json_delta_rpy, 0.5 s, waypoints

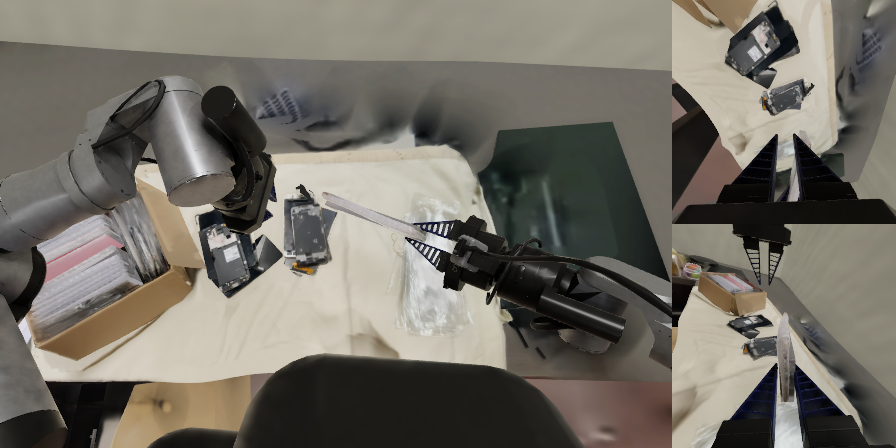R 373 -111 202, 40 85 -33, 90 -31 31, 23. L 393 135 236, 15 -10 -98, 97 -16 17, 24. Camera 146 8 871, 33 2 -94, 6 -100 0

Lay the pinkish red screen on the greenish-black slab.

{"right": {"position": {"x": 18.4, "y": -175.5, "z": -32.1}, "rotation": {"roll": -23.7, "pitch": -20.4, "yaw": -9.9}, "grip": 0.00}, "left": {"position": {"x": -34.0, "y": 183.1, "z": -50.1}, "rotation": {"roll": 6.2, "pitch": 4.6, "yaw": 21.8}, "grip": 0.22}}
